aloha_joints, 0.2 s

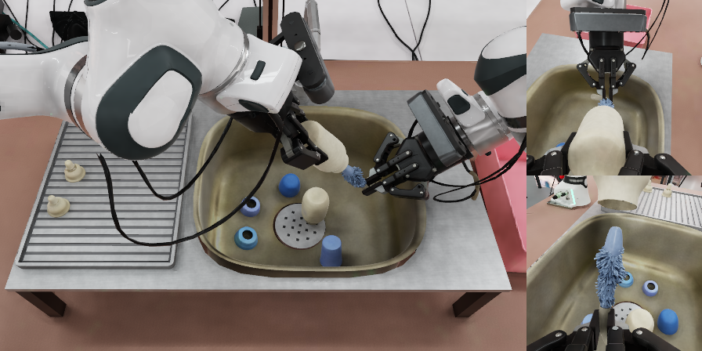R joints 35 3 -13 -133 66 121 -133, 418 -171 225, -18 76 -62, 94 31 11, 12. L joints -11 6 -44 -113 -19 148 37, 393 -60 376, 13 -58 -81, -98 -22 0, 51. Camera -1 7 873, 56 1 -83, 2 -100 0
[-0.198, 0.103, -0.771, -1.966, -0.326, 2.581, 0.640, 0.58, 0.617, 0.050, -0.233, -2.325, 1.155, 2.117, -2.326, 0.14]

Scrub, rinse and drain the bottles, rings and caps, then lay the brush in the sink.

[-0.198, 0.103, -0.771, -1.966, -0.326, 2.581, 0.640, 0.14, 0.612, 0.054, -0.237, -2.329, 1.156, 2.115, -2.337, 0.00]
